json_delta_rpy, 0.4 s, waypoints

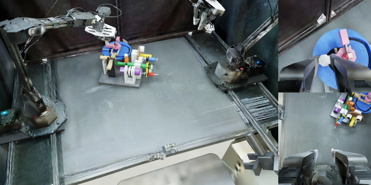R 16 -238 353, 0 37 -93, 100 0 0, 28. L 304 102 159, 46 -33 -83, -58 -82 0, 18. Camera -712 228 864, 64 -19 -74, -29 -96 0

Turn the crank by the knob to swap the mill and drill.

{"right": {"position": {"x": 0.0, "y": -0.1, "z": -0.1}}, "left": {"position": {"x": 4.3, "y": -3.4, "z": 0.0}, "rotation": {"roll": -0.2, "pitch": -0.3, "yaw": -0.1}, "grip": 0.00}}
